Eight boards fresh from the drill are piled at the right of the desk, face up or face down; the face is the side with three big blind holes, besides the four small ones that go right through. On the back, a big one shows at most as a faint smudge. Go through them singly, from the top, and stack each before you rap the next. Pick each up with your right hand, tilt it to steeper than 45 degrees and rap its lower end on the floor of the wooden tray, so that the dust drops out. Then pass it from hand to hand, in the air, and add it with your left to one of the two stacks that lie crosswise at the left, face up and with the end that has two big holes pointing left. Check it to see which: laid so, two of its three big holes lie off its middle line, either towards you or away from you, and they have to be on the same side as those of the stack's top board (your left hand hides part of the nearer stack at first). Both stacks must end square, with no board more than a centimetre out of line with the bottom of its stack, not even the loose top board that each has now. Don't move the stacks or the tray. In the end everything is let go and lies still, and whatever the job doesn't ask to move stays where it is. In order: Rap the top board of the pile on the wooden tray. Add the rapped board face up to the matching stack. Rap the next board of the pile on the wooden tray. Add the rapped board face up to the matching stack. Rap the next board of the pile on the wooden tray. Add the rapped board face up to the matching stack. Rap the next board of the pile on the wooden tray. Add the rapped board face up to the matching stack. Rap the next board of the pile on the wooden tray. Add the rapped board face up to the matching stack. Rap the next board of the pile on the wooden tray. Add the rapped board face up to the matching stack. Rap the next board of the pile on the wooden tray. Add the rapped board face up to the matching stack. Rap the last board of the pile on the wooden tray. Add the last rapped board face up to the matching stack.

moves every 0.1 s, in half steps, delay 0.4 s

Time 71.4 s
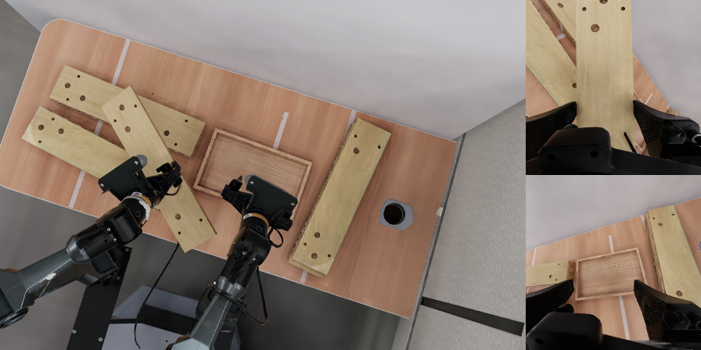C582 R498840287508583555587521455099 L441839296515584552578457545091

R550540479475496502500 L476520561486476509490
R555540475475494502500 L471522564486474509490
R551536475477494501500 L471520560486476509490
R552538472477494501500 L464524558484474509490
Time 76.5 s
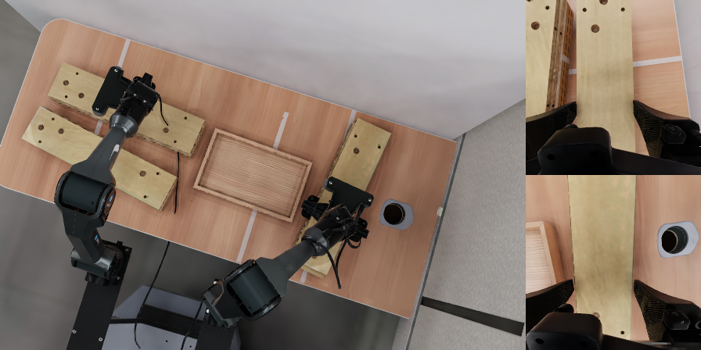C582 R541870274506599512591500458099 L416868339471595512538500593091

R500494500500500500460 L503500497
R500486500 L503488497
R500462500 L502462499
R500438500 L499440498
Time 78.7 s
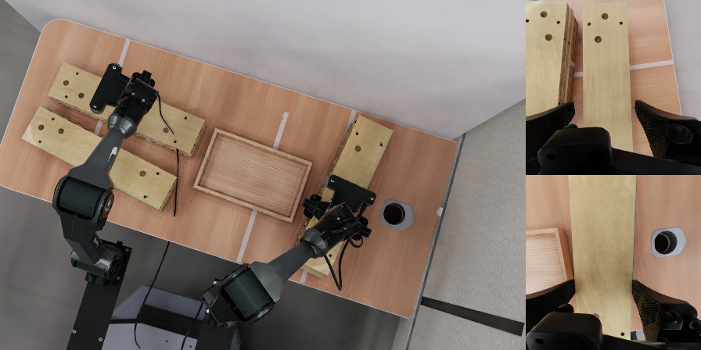C582 R540863274506599513591500458091 L416862339470595513539500592099

R446448528547500484490 L545466496510542505500
R448452547549500484490 L547462497510544505500
R450454559549500482490 L549460496510544505500
R468468549535500486490 L535472499508532504500
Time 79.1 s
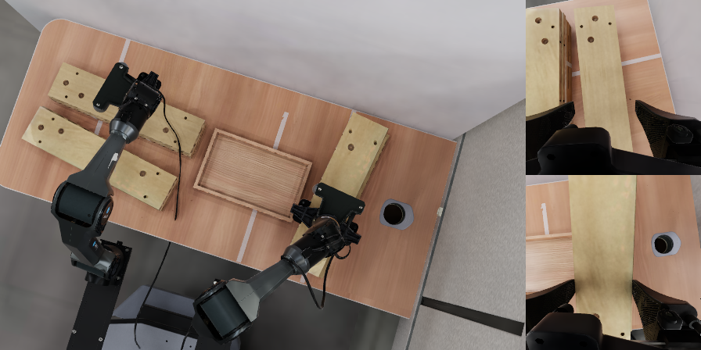C582 R534855273511595528591502458091 L421857339472594518549497587099

R469470552534500487490 L535472499508532506500
R467470559535500486490 L539466498510534505500
R471474554532500487490 L535470499510532505500
R471470558534502487490 L540464499510534505500
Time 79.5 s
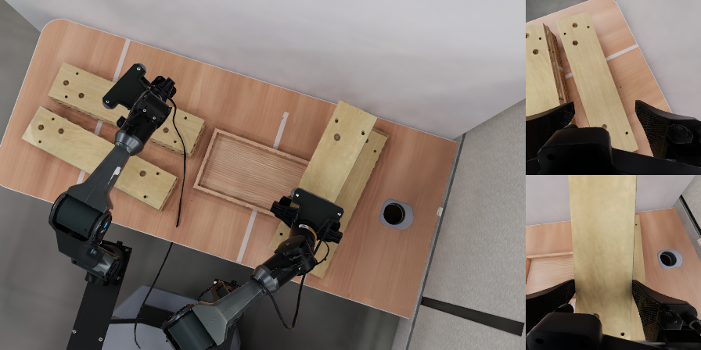C582 R525847280519584551591504459091 L429850338476593528567495574099

R468468563535504484490 L544462498510536505500
R474472555531504486490 L540466499509532503500
R471470554532506483490 L544458500511534503500
R468468557534508480490 L550454498512536504500
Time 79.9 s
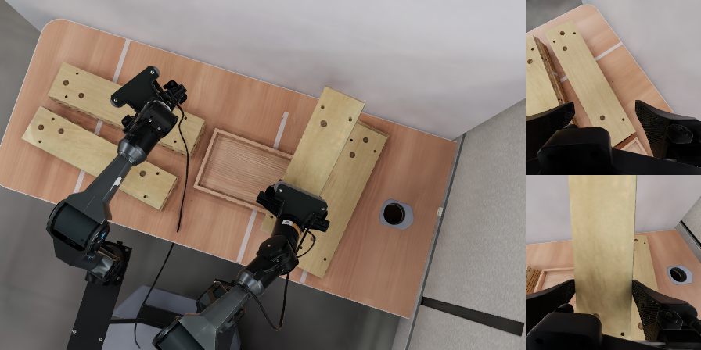C582 R518843288523573564592505461091 L435845336480591535579494562099

R477472545528508482490 L542462499512530504500
R475472544530510484490 L545456496512534504500
R470474548532512483490 L551452494512538504500
R463480552534514482490 L562444490515546506500
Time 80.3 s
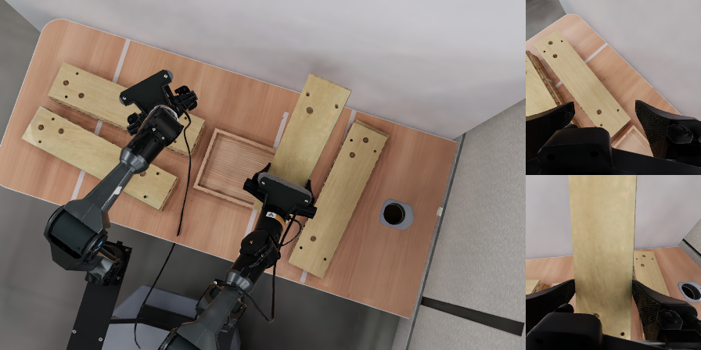C582 R512839298527560575593504463091 L442840335485590541588493546099

R461486549533514479490 L567442486517548507500
R470502535530518482490 L567442486517548507500
R475512527527518485490 L567442486517546507500
R490540514517514488490 L569440486517546507500
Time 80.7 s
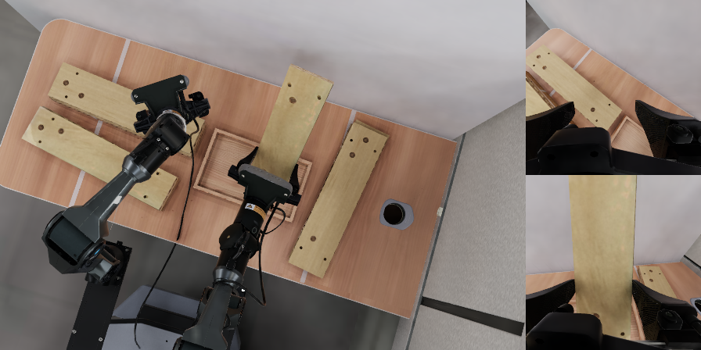C582 R505835306534543583592502461091 L450833333493587548596492528099

R501562504510508492490 L568442484519546506500
R506578498504504494490 L568444482519546506500
R504582499504502494490 L568444484519544506500
R504520501504500494490 L573444484519544506500
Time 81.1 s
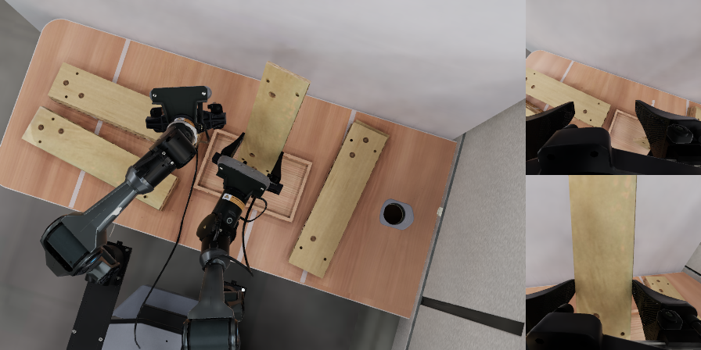C582 R498836313542528586590500456091 L461824330504584555600494502099

R501466497 L575448484519544506500
R500440494 L575456486518542509500
R503418497 L578464487518540509500
R505422509504508501490 L579470491518538509500
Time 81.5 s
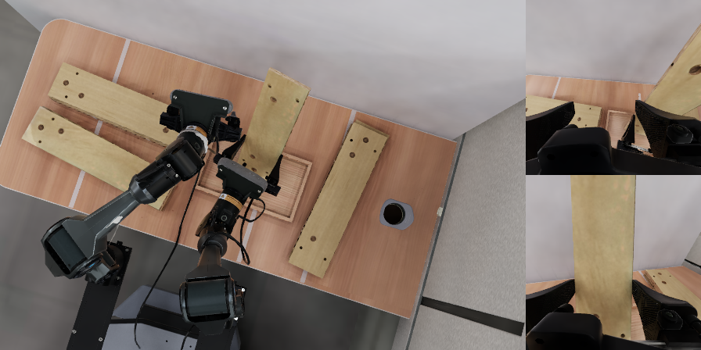C582 R498847313546525585588500453091 L472815326516579559597498477099

R506436517506516506490 L578474493516538510500
R504456524509524514490 L575480498516534511500
R501470527509524514490 L570484500516530510500
R501482523506522511490 L556492498511524507500
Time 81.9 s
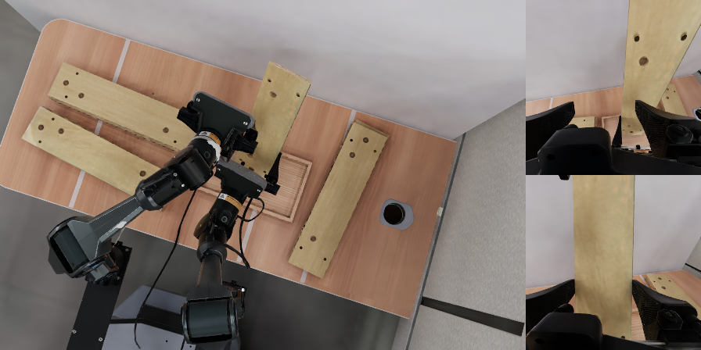C582 R498838313544526586589501454091 L484807323527575561589505455099

R504488520505522509490 L547496501510518505500
R505490515506522506490 L541498503508516506500
R504492513506520504490 L539500504508514504500
R506494511505518503490 L535502503508512504500
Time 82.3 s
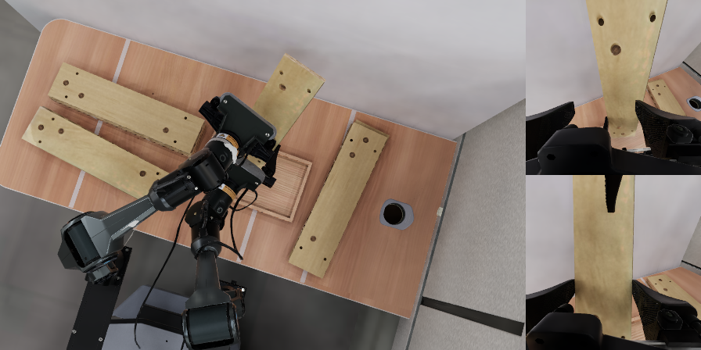C582 R497830318550526583583512446091 L494803322534572561579514440099

R504496507502514499490 L528504501505508503500
R504494507502514499490 L526504502505508503500
R505492509503516501490 L527504504506508504500
R505490509505516503490 L527506506506508504500
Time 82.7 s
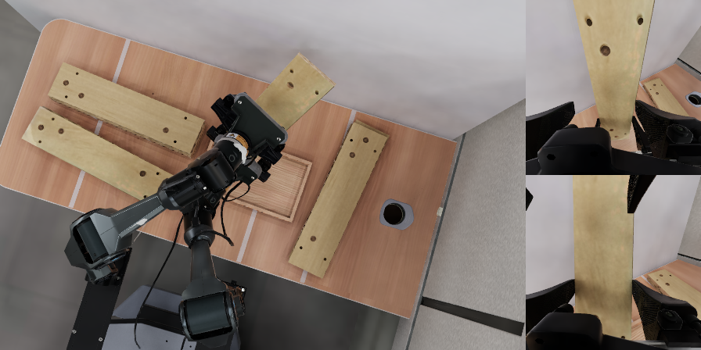C582 R496829321556527578576520439091 L499803322536571561573519435099

R504492507504514501490 L525506504504508505500
R505496503501510497490 L516506503503506503500
R506500500498506494490 L511504503
R506502498497504492490 L509504501
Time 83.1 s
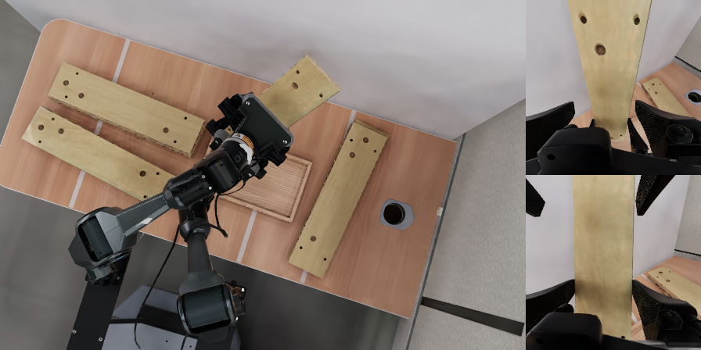C582 R496828323560527575571525434091 L502803321537571560570521432099

R506502498497504492490 L509504501
R506500498497504492490 L509504501
R504500499498502494490 L509504501
L507502502
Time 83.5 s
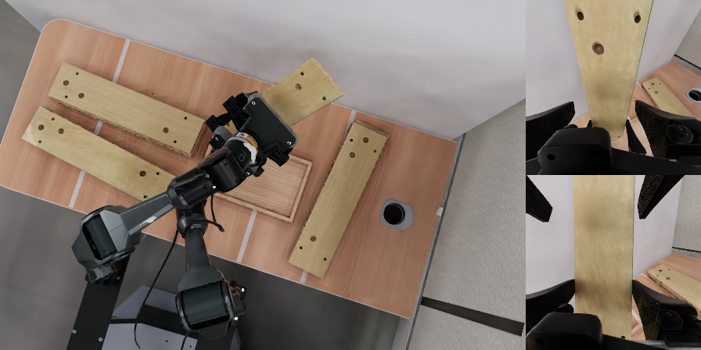C582 R496827323562527573568528432091 L504803322537571560568523431099

L507500502
L504498501
hold
hold
